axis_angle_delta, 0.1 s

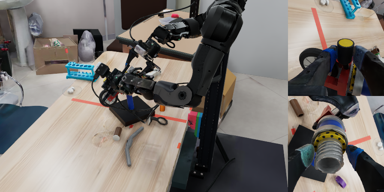R 330 23 194, 47 60 -65, 88 -27 39, 45. L 401 86 175, 69 -59 -42, -31 -77 56, 22. Camera -55 1004 776, 27 -79 -55, -95 -32 0

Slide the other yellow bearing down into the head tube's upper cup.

right gripper: 0.0
left position: 0.0 0.0 0.0; rotation: -0.82 -0.43 -0.38 0.1; gripper: 0.0
